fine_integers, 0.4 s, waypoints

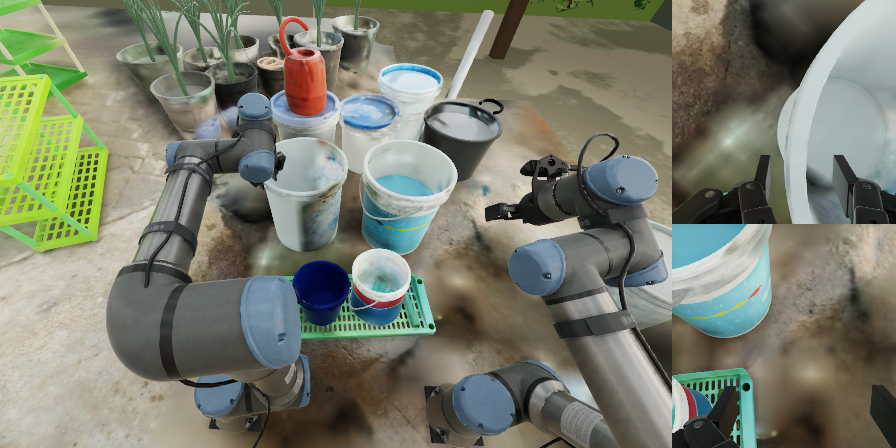R 375 -372 442, 50 0 -86, 0 -100 0, 88. L 562 287 355, 26 11 -96, 73 -68 12, 45. Camera -119 49 976, 64 1 -77, 5 -100 3
37464,-37159,44234,30300,-8,8180,8755,56194,28651,35503,28363,12643,4485,4490

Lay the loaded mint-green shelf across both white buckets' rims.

37464,-37160,44235,30300,-8,8180,8759,54718,28919,39748,28363,12650,4521,4459
